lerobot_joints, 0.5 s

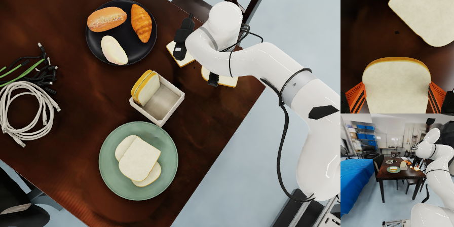R joints -18 -57 -124 -3 -69 -36, 726 -251 56, -3 -4 -100, 34 -94 3, 97. Camera 558 249 1429, 15 -20 -97, -81 -58 0
{"j1.pos": -18.0, "j2.pos": -56.9, "j3.pos": -124.1, "j4.pos": -3.2, "j5.pos": -68.7, "j6.pos": -35.8, "grip.pos": 68}

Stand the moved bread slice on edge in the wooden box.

{"j1.pos": -15.2, "j2.pos": -44.0, "j3.pos": -106.8, "j4.pos": -1.2, "j5.pos": -44.9, "j6.pos": -27.3, "grip.pos": 67}
